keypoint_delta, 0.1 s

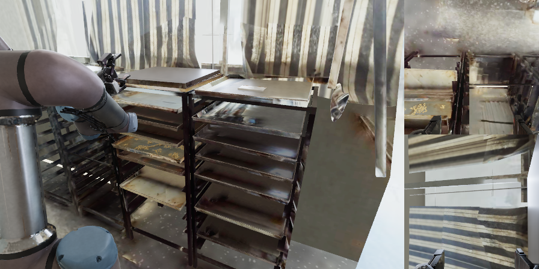R -321 118 990, 40 -38 84, 16 93 34, 87. L -721 255 1015, 18 89 42, -90 -2 43, 87. Camera 1372, 0 40 92, 100 1 0

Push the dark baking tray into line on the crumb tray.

R502503504499496499500504502 L500500500496500502504500498
